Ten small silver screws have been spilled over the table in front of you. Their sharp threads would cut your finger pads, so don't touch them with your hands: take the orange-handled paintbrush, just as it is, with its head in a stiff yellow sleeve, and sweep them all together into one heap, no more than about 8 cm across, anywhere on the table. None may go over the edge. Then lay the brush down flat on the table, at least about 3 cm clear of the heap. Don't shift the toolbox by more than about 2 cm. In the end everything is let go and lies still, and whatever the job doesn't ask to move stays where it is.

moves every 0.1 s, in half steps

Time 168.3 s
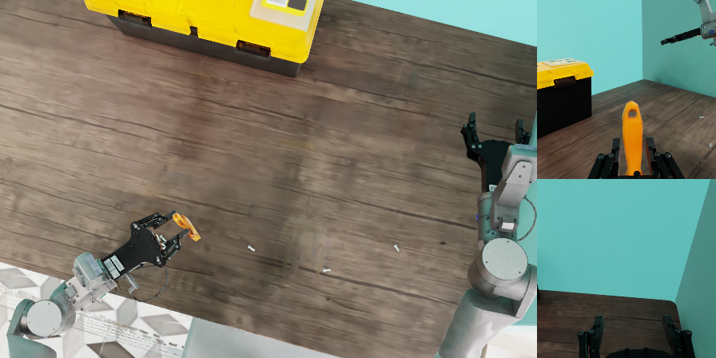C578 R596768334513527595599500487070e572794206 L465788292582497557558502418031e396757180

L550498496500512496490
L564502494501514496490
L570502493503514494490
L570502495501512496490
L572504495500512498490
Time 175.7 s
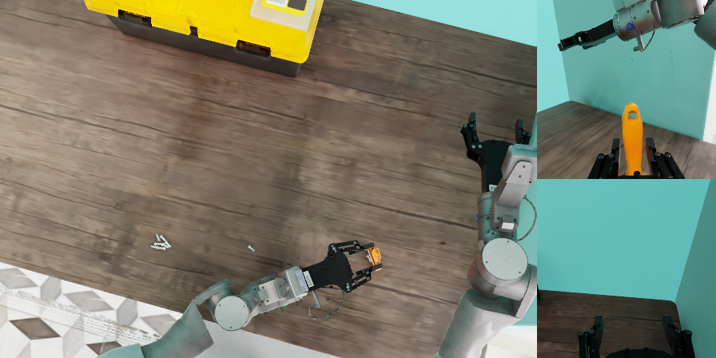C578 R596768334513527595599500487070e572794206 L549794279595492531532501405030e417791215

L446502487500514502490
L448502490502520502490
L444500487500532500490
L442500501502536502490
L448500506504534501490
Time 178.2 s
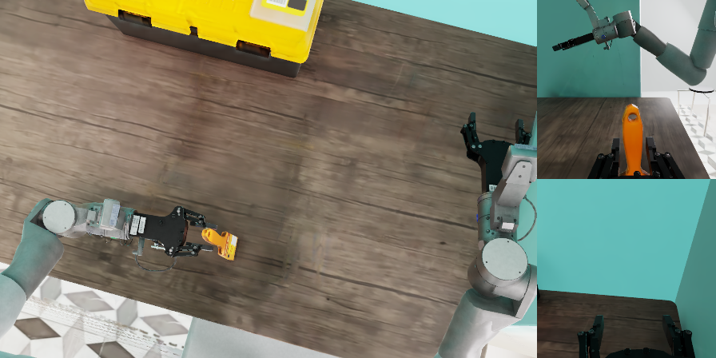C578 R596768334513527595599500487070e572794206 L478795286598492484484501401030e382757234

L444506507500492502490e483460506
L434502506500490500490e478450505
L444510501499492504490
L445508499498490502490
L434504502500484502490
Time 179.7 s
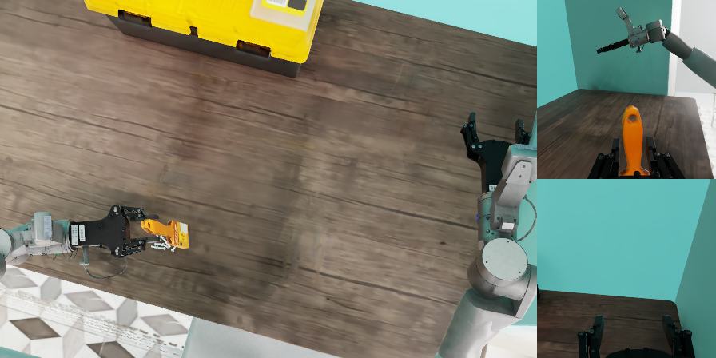C578 R596768334513527595599500487070e572794206 L455788289599492508508501400030e376728241

L509494491
L500502496
hold
hold
L495498527500500504490
L489494556499498508490
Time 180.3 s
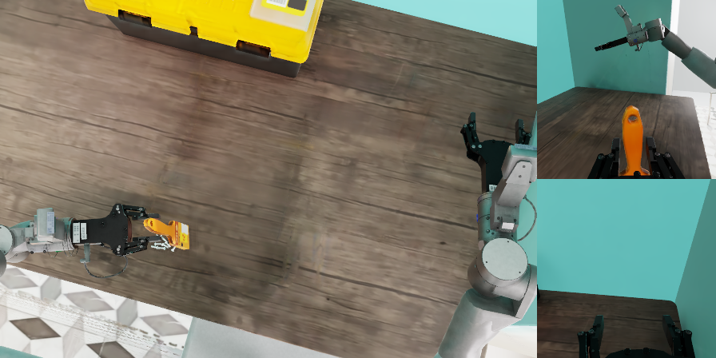C578 R596768334513527595599500487070e572794206 L455788291600494507507499400030e376727241

L485488574501496510490
L485488574500496514490
L485488576500494518490
L485488574500496520490
L485490574497494525490
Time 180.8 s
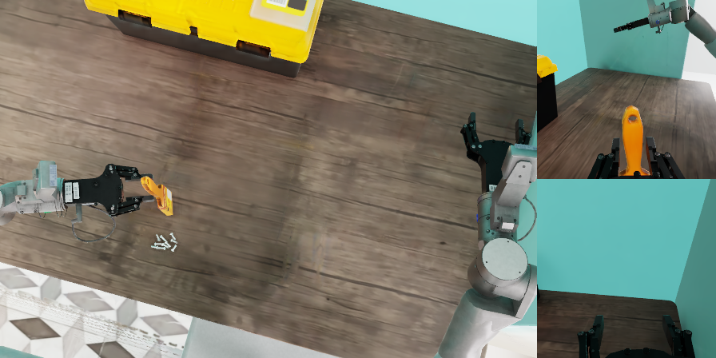C578 R596768334513527595599500487070e572794206 L451787309599510511511497401030e376726242

L484490579498490529490
L488492552499496520490
L490498546497496523490e505478511
L489506554496492529490
L491504556496492535490
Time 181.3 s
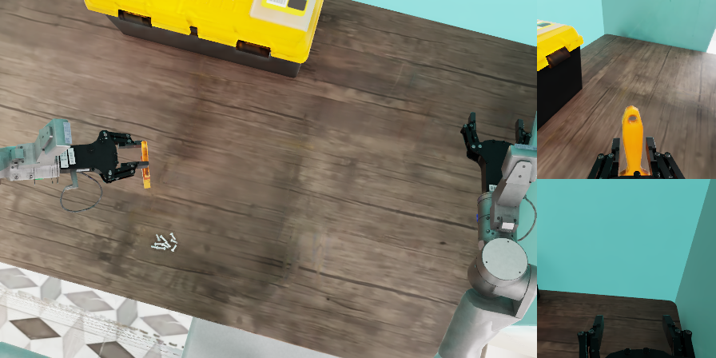C578 R596768334513527595599500487070e572794206 L448788324592534517519496402030e378718246

L492510547494492533490
L493518537492494533490
L494522533492494535490
L498526529492494535490
L499528524494494535490e514478518
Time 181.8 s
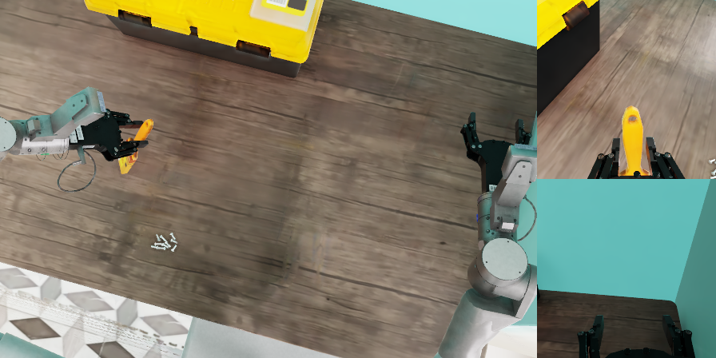C578 R596768334513527595599500487070e572794206 L445794333576563519528497404030e383706252

L498532516494494531490e507492511
L504522514495494523490
L501520508495496521490
L502510504498500512490e498510502
L502510502499500508490e491520495
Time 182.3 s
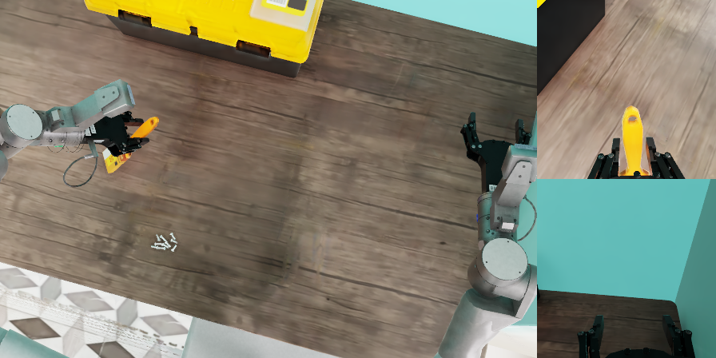C578 R596768334513527595599500487070e572794206 L444799335562576519531498405030e385704255

L504510503499496506490
L504512503497498510490
L504512501498498512490
L502514502498498512490e498512502
L502512500497498510490e492520499
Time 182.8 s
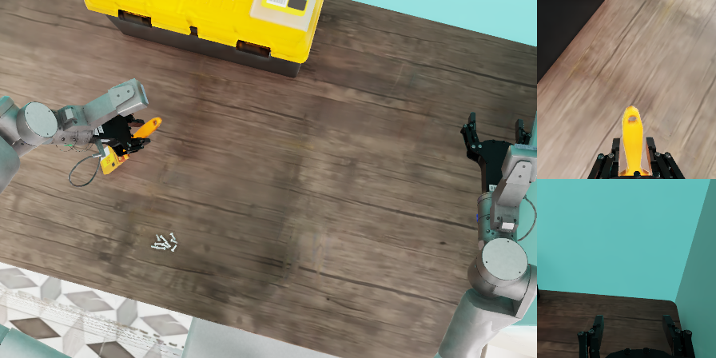C578 R596768334513527595599500487070e572794206 L444803336553583519535499406030e386705256

L506504501
L504500501
hold
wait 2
L500530502500500502490
L500560502499500506490
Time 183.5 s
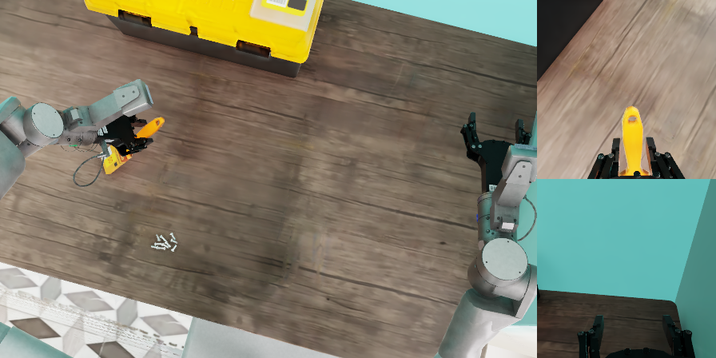C578 R596768334513527595599500487070e572794206 L444807337552583520535500406030e386707258

L500552496497502506490
L500552496495502507490e506526519
L498554500497500506490e504532520
L498554498
L498546496497500504490
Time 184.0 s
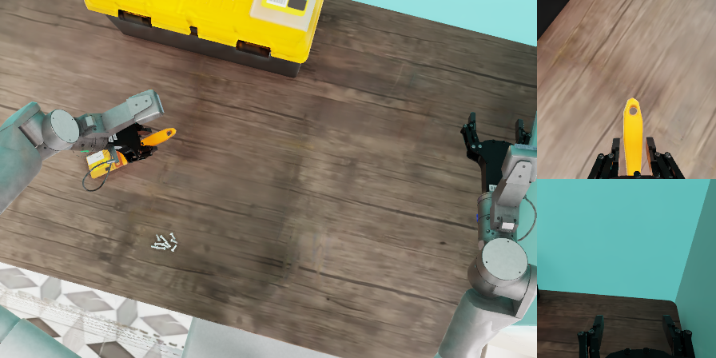C578 R596768334513527595599500487070e572794206 L444819336548586517535500406030e389711264

L498536498
L500528500499500504490e501522508
L498524500e496524502
L500514500
L498514500
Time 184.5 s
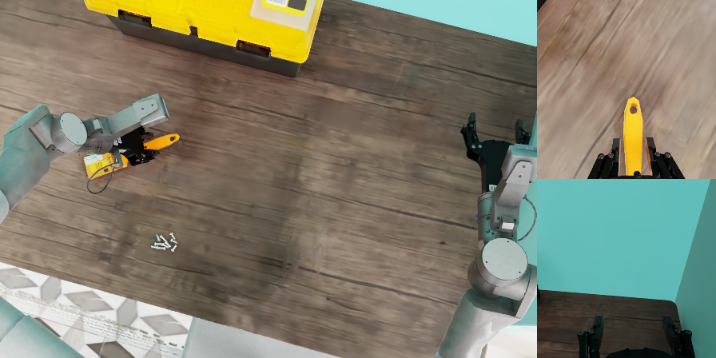C578 R596768334513527595599500487070e572794206 L444825336546587516535499406030e390715266

L498514502500500502490
L500516502
L502510502e498514500
L500510500500500502490e496516499
L500510500
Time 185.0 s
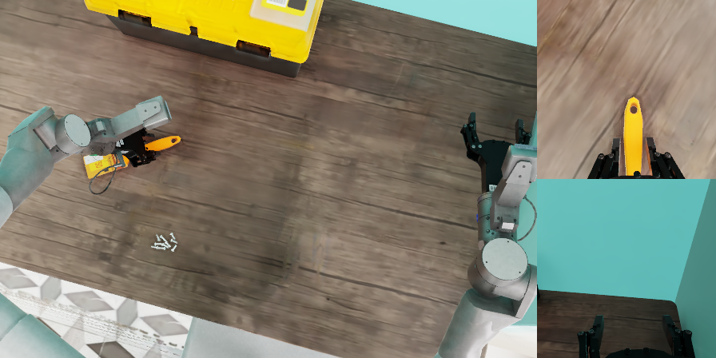C578 R596768334513527595599500487070e572794206 L444828336544588516535500406030e390717267

L498506500
hold
hold
hold
L502500502500500500521
L502500502500500500521
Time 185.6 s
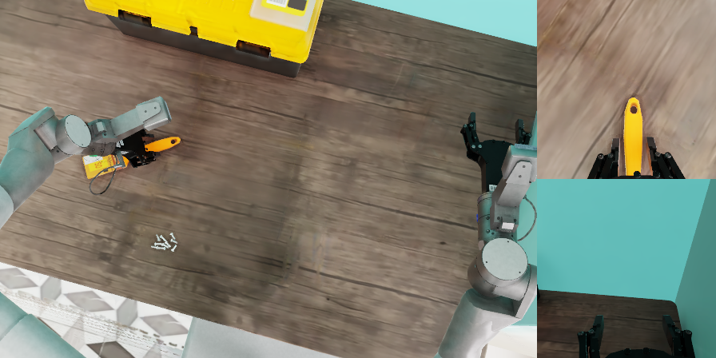C578 R596768334513527595599500487070e572794206 L444829336544588516535500406039e389717266

L498472500501500496519
L496444499501500494500
L485418496506500483500
L479406495511500474500
L482442498508498483500
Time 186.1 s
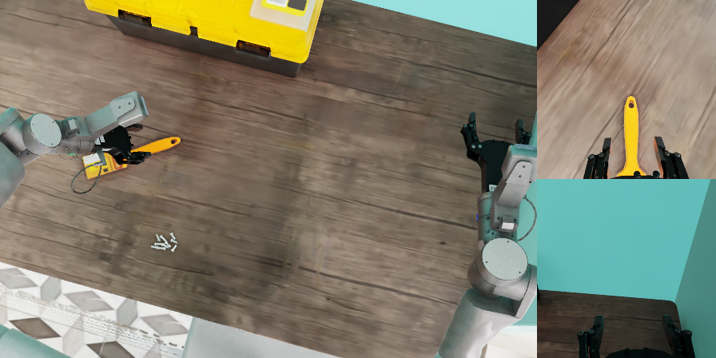C578 R596768334513527595599500487070e572794206 L441814335554582519534500406050e382718255

L498478502503498494500
L504498498
L501500496
hold
hold
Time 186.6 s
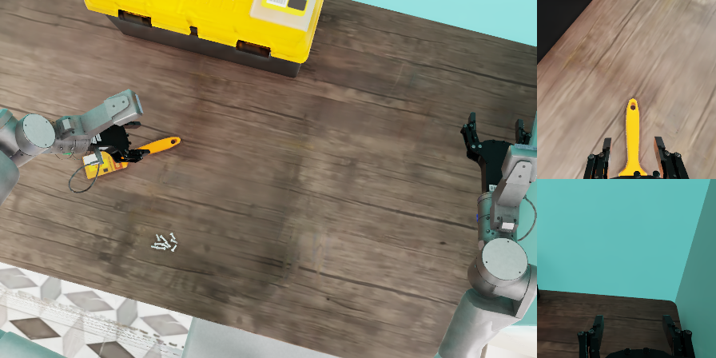C578 R596768334513527595599500487070e572794206 L441812335555581520534500406050e381719253

hold
hold
hold
hold
hold
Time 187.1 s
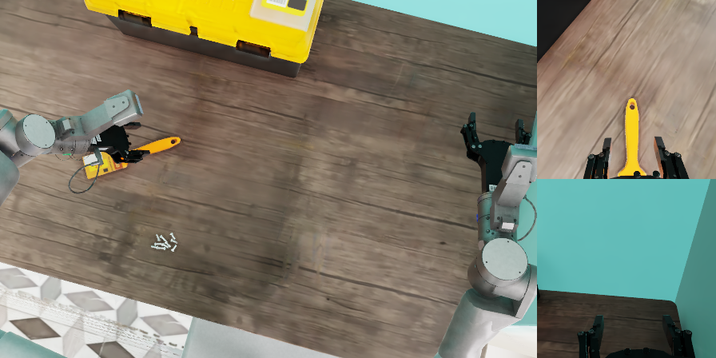C578 R596768334513527595599500487070e572794206 L441812335555581520534500406050e381719253

hold
hold
hold
hold
hold
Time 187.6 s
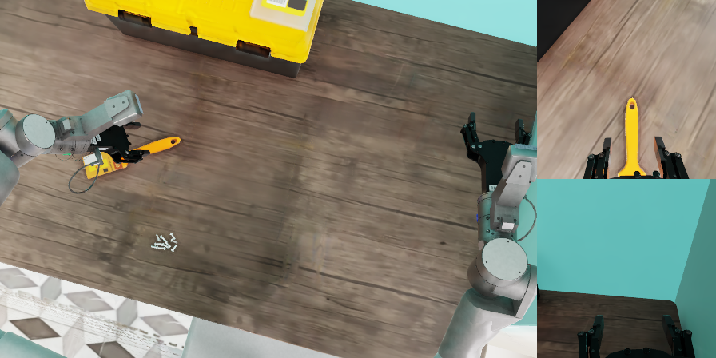C578 R596768334513527595599500487070e572794206 L441812335555581520534500406050e381719253

done
